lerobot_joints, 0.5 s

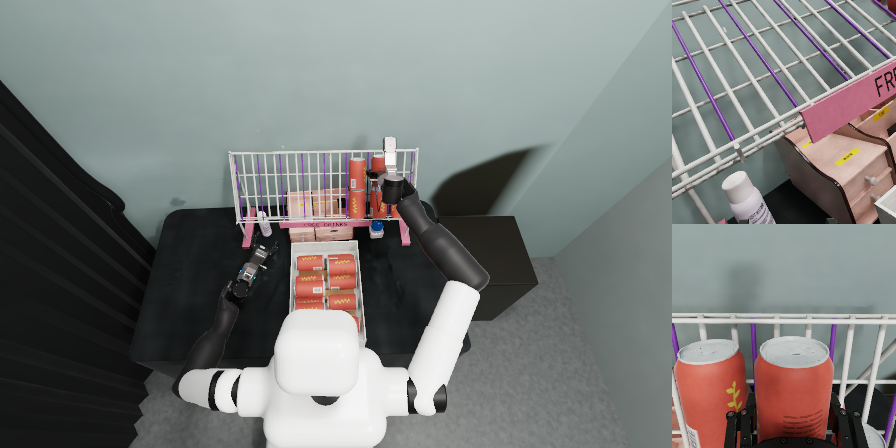R joints 106 30 -105 -60 123 30 -34, 738 -176 376, 81 4 -59, 4 -100 -1, 63. L joints -12 36 25 -80 -14 -7 1, 593 263 125, 96 -27 -11, -29 -87 -41, 72. Camera -101 -23 1324, 54 0 -84, 1 -100 0
{"right_j1.pos": 105.9, "right_j2.pos": 30.0, "right_j3.pos": -104.5, "right_j4.pos": -59.9, "right_j5.pos": 123.4, "right_j6.pos": 30.0, "right_j7.pos": -34.3, "right_grip.pos": 87, "left_j1.pos": -11.8, "left_j2.pos": 35.5, "left_j3.pos": 25.5, "left_j4.pos": -80.5, "left_j5.pos": -14.0, "left_j6.pos": -6.9, "left_j7.pos": 0.9, "left_grip.pos": 100}

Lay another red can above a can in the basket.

{"right_j1.pos": 103.6, "right_j2.pos": 27.4, "right_j3.pos": -105.2, "right_j4.pos": -55.0, "right_j5.pos": 121.9, "right_j6.pos": 29.0, "right_j7.pos": -31.4, "right_grip.pos": 100, "left_j1.pos": -9.1, "left_j2.pos": 42.2, "left_j3.pos": 25.4, "left_j4.pos": -91.8, "left_j5.pos": -15.3, "left_j6.pos": 4.6, "left_j7.pos": -2.8, "left_grip.pos": 100}
